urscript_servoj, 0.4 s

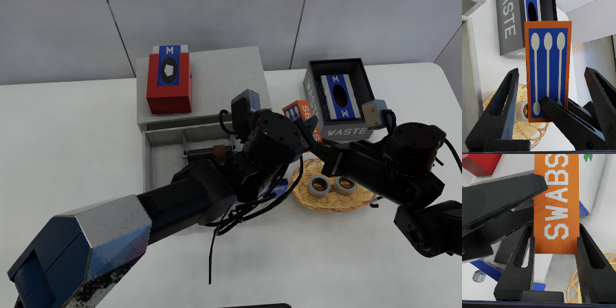R joints 14 93 -30 -40 27 29, 342 -165 163, 70 63 -34, 37 -73 -58, 34. L joints -57 128 -99 -4 17 -66, 358 -143 182, 70 -58 -41, -6 -63 78, 62. Camera 43 -8 686, 47 -2 -88, -5 -100 0
servoj([0.2506, 1.6236, -0.5260, -0.6995, 0.4649, 0.4986]) # right
rq_move(166) # right
servoj([-1.0020, 2.2380, -1.7325, -0.0682, 0.2886, -1.1558]) # left
rq_move(92) # left

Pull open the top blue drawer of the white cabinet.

servoj([0.2469, 1.6235, -0.5299, -0.6919, 0.4708, 0.4969]) # right
rq_move(194) # right
servoj([-0.9959, 2.2772, -1.7805, -0.0510, 0.2903, -1.1526]) # left
rq_move(190) # left
